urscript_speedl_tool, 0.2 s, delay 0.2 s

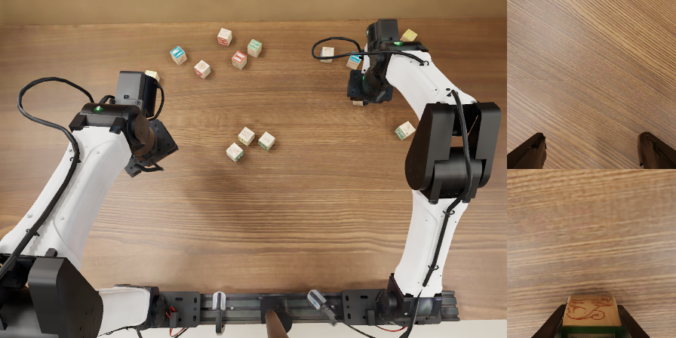R 273 768 448, 4 97 24, 99 -1 -14, 30. L -224 661 248, -14 97 19, 82 0 57, 55. Camera 786, -1 95 31, 100 1 0

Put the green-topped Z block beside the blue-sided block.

speedl(in_tool([-0.042, -0.103, -0.147, 0.04, 0.08, -0.21]), a=5) # right
rq_move(255) # right
speedl(in_tool([0.000, 0.000, 0.000, 0.00, 0.00, 0.00]), a=5) # left
rq_move(97) # left
